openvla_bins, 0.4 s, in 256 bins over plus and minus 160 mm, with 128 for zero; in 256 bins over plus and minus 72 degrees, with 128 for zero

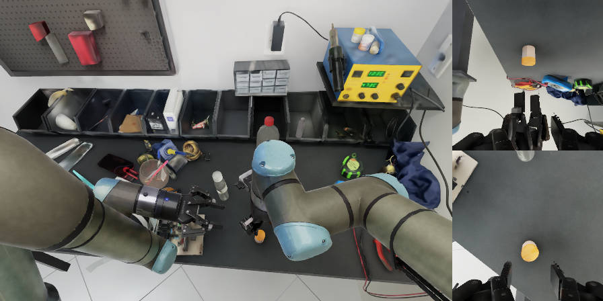R 102 212 647, 5 64 77, 84 -45 31, 50. L -17 179 628, 96 23 14, 9 -77 63, 50. Camera 761, -6 -63 -77

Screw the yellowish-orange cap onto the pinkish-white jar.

128 128 128 128 128 128 146 128 128 128 128 128 128 146
